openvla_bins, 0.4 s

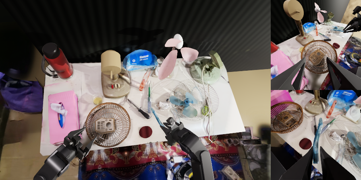R 137 175 855, -54 -27 80, 74 -60 30, 19. L -197 189 751, 53 -50 68, 77 63 -14, 59. Camera 967, 8 -36 -93

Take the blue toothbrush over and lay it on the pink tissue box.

95 127 115 132 109 75 30 147 118 133 119 144 182 154
